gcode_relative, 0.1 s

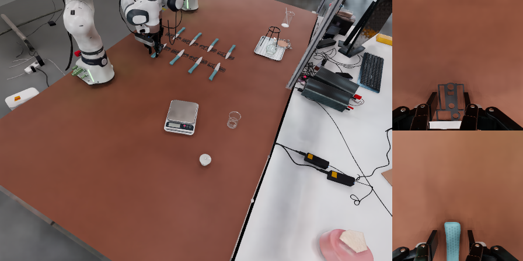R 125 -193 19, -8 7 -99, -100 -3 8, 46. L 72 -75 12, 0 -3 -100, -1 100 -3, 42. Camera 866 -1163 848, -21 55 -81, 88 46 8

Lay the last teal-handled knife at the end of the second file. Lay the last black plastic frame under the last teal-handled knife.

T1 G91 G1 X0.3 Y-0.5 Z0.2 A0.0 B0.0 C0.0 S46.3
T2 G91 G1 X0.0 Y0.0 Z0.0 A0.0 B0.0 C0.0 S8.4
